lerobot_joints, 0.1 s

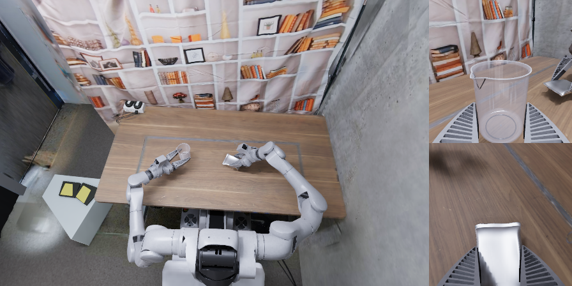R joints -41 -51 -48 -106 26 -56 49, 552 -87 57, 21 52 -83, 92 -39 -1, 62. L joints 96 21 -20 -104 -11 16 -61, 553 215 110, 68 -68 -25, -71 -71 0, 73. Camera -135 21 1404, 52 1 -86, 5 -100 2
{"right_j1.pos": -40.9, "right_j2.pos": -51.2, "right_j3.pos": -47.9, "right_j4.pos": -105.7, "right_j5.pos": 25.6, "right_j6.pos": -56.3, "right_j7.pos": 49.2, "right_grip.pos": 52, "left_j1.pos": 95.8, "left_j2.pos": 21.3, "left_j3.pos": -19.8, "left_j4.pos": -103.6, "left_j5.pos": -11.4, "left_j6.pos": 16.1, "left_j7.pos": -60.6, "left_grip.pos": 60}

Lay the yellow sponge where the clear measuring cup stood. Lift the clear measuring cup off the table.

{"right_j1.pos": -32.1, "right_j2.pos": -41.0, "right_j3.pos": -56.5, "right_j4.pos": -95.6, "right_j5.pos": 20.0, "right_j6.pos": -50.5, "right_j7.pos": 55.2, "right_grip.pos": 49, "left_j1.pos": 96.0, "left_j2.pos": 21.6, "left_j3.pos": -19.5, "left_j4.pos": -103.5, "left_j5.pos": -11.5, "left_j6.pos": 15.8, "left_j7.pos": -60.2, "left_grip.pos": 57}
